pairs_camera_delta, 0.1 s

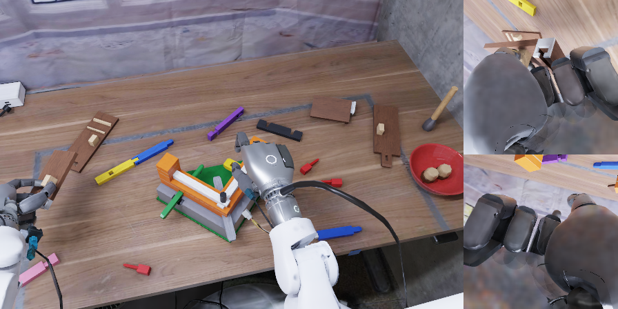R 10 7 784, -32 -7 94, -22 98 -1, 19, tips -29 -143 246, -29 -172 248, -8 -135 151, 11 -139 143, 32 -146 135. L -408 64 808, 39 -27 88, -91 3 41, 12, tips -19 156 236, -19 176 237, 0 141 147, 18 145 139, 35 150 128. Camera 883, 0 -56 -83

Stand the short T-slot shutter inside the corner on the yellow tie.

R: position x=-13 y=-3 z=-8 rotation rx=+2.9 ry=+0.9 rz=-3.3 grip=+2 middle middle_x=+0 middle_y=+0 middle_z=+0 | L: position x=+19 y=-19 z=-9 rotation rx=+0.8 ry=+2.9 rz=+2.6 grip=-12 thumb thumb_x=+0 thumb_y=+0 thumb_z=+0 index index_x=+0 index_y=+1 index_z=+0 ring ring_x=+0 ring_y=+0 ring_z=+0
